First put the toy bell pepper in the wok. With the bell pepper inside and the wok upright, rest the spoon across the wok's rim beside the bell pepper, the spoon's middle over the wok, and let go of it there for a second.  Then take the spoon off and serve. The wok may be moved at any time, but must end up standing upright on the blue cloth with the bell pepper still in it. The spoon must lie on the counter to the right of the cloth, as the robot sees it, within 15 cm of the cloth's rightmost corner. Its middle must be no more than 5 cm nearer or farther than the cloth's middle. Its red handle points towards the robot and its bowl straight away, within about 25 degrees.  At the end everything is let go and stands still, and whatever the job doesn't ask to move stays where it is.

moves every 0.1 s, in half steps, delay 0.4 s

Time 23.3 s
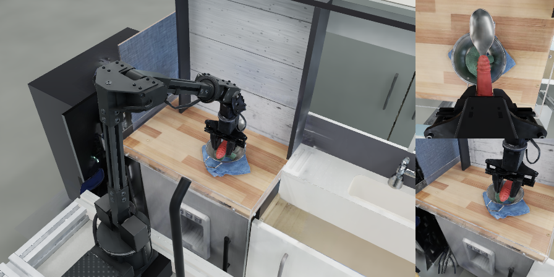C543 R509663415494600506413492548024

R504502502
R504500502
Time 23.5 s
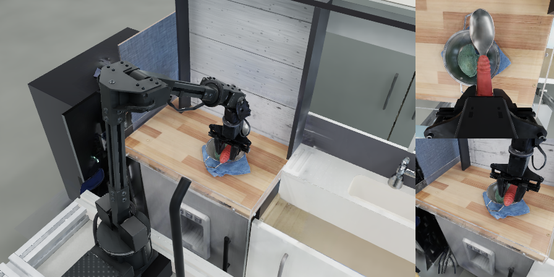C543 R510664414494600506413492549024

hold
hold
hold
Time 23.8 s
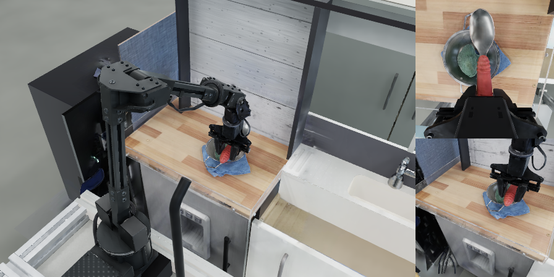C543 R510664414494600506413492549024

hold
hold
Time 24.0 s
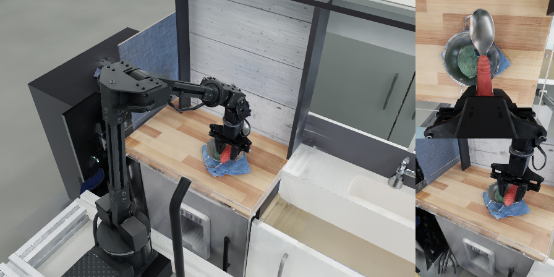C543 R510664414494600507413492549024

R498516501501498502490
R494534505
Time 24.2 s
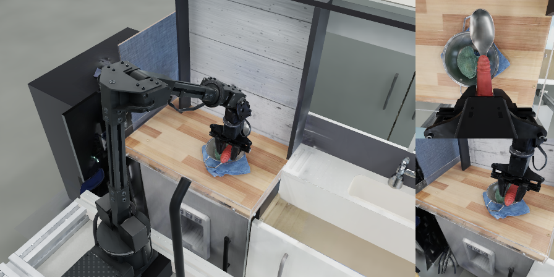C543 R511664414494600507414491549024

R493532500
R494524499
R497512502
R497504502
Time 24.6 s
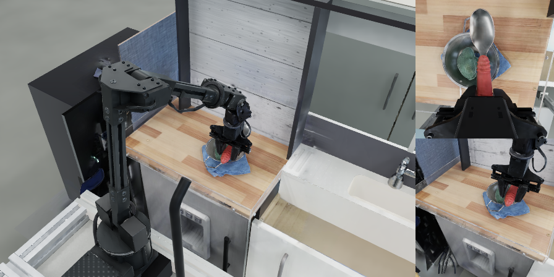C543 R511666414494599509413491549024

hold
hold
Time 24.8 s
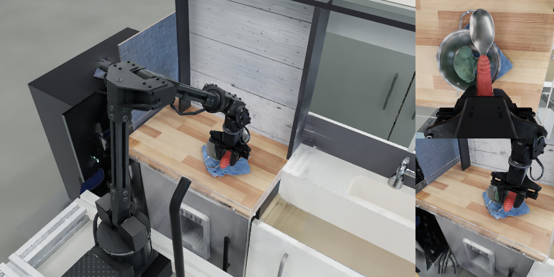C543 R510669414494599508414491549024

hold
R498500501499498498514
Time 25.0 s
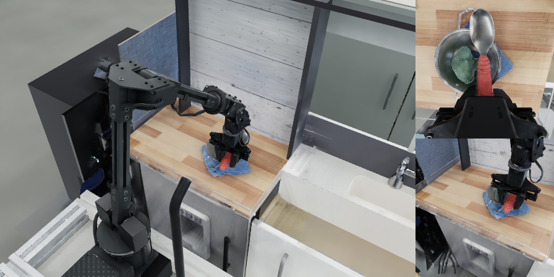C543 R510670414494599508414491550024

R498500501499498498513
R500500500500498500510
hold
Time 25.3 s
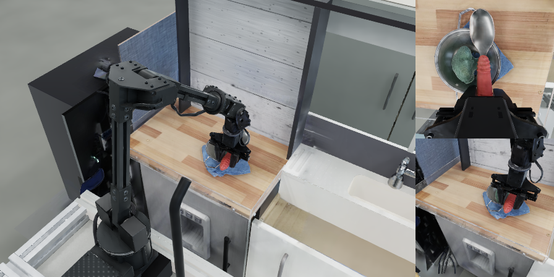C543 R510670414494599508414491550024

hold
hold
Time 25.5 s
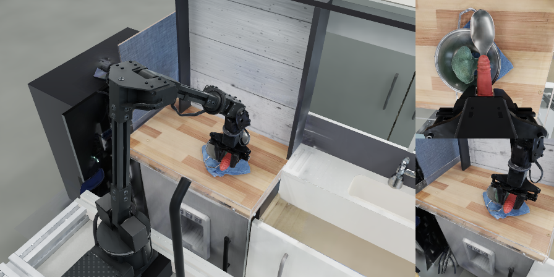C543 R510670414494599508414491550030

R504482499500502500500
R512466499500504497500
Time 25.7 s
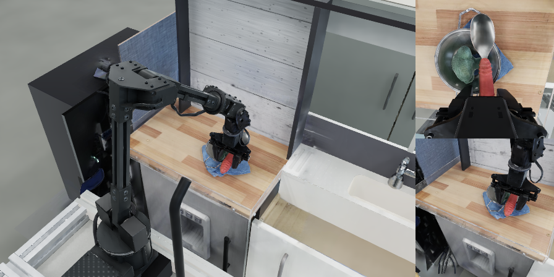C543 R510670414494599508413491549035

R509462498
R506460498
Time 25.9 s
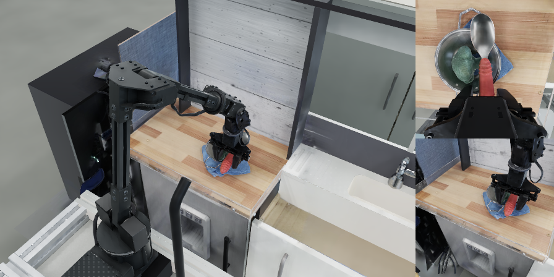C543 R510670414494599508413491549035

R504476495
R505488496
R504494495
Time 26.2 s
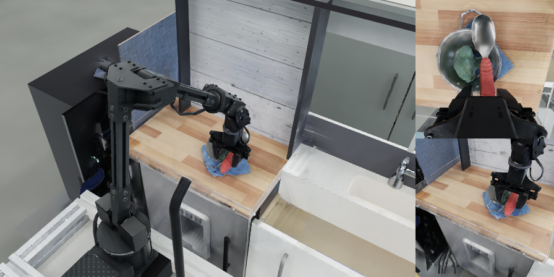C543 R510668414494599508413490549035

R504496495
R504496495
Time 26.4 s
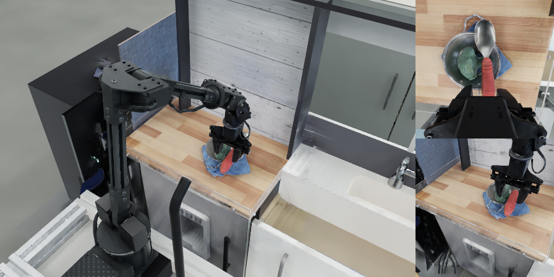C543 R510666414494599509413490549035

R504496495
R503496498
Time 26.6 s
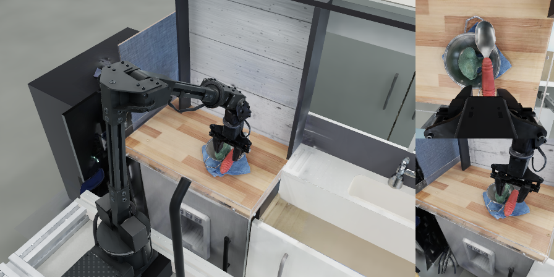C543 R510665414494599509413490549035

hold
hold
hold
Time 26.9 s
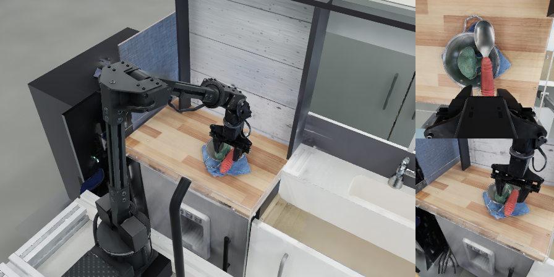C543 R511665414494599509413490549035

hold
hold
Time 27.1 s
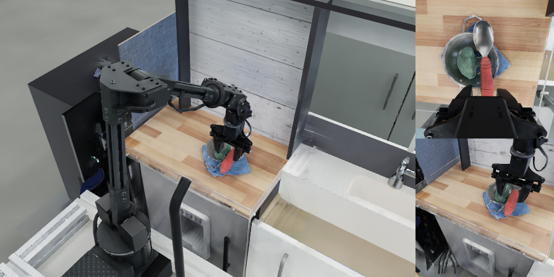C543 R511664414494599509414491549035

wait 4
R498522494498488501500
R496544488500476503500
R494542492500484503500
R492536499498496504500
R494520505
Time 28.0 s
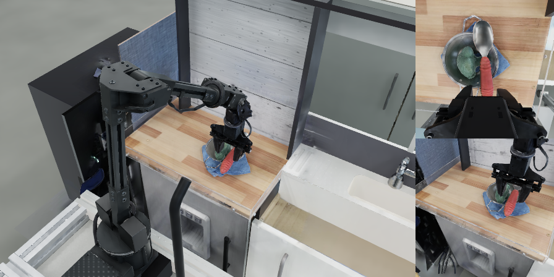C543 R511664414494599509413491548035

R495512504
R495508504
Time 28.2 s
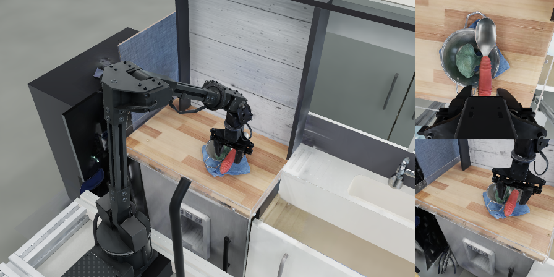C543 R511667413494600508409491541035

R495508504
R495508504
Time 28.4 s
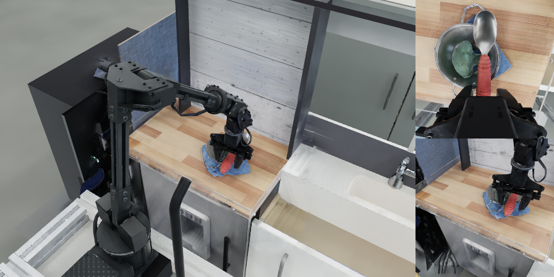C543 R511669412493600507409491541035

R495508504
R497506502
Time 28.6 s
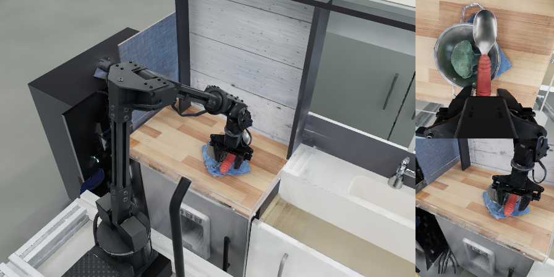C543 R511670412493600506409491541035

R500504503
hold
hold
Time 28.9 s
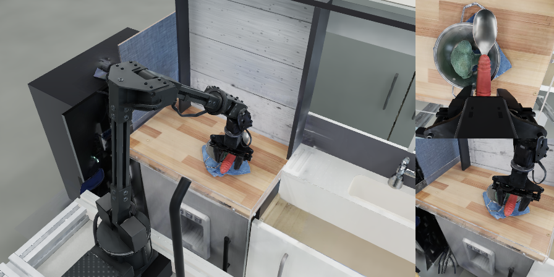C543 R511670412493600506409491541035

hold
hold
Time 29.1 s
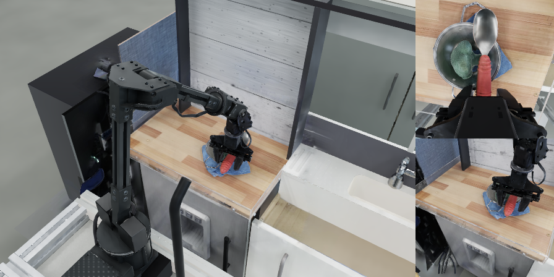C543 R511670412493600507409491541035

R500500500500500500465
R500500500502500499465
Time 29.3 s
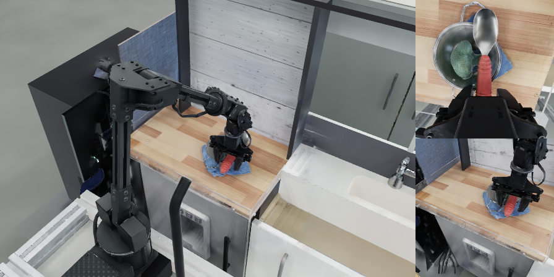C543 R511671412493600507409491541035

R500500500502500499477
R500500500500500500477
R500498500500500500477
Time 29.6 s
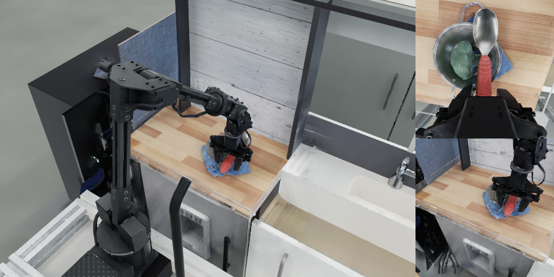C543 R511671412493600507409491541035

R517478490499502498490
R533458480499504496490
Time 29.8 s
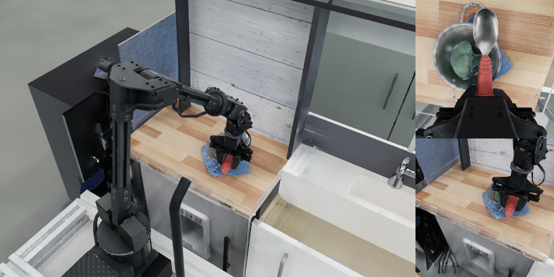C543 R511671413493600507409491540024

R558492461491518492490
R585526446486534485490
R557552452487526492490
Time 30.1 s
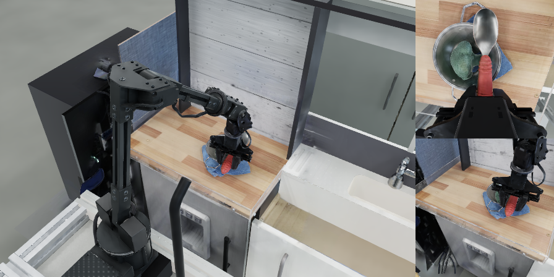C543 R511671412493600507409491540024

R527560469492512499490
R509544486496506501490
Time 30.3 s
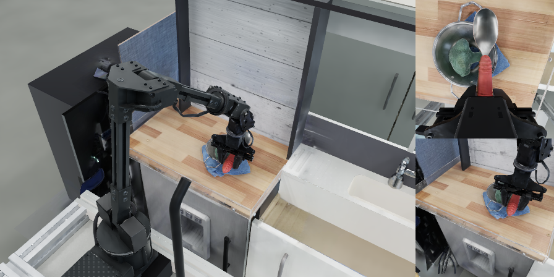C543 R513669411494600506410492542024

R504528492
R505512494
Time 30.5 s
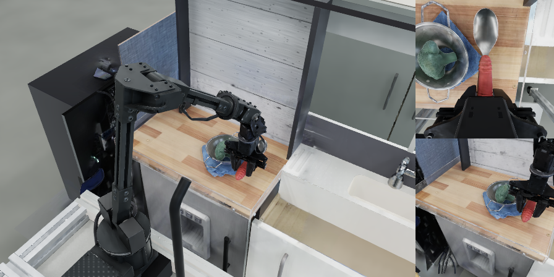C543 R519670407498600503413496550024

R505504496
R504504495
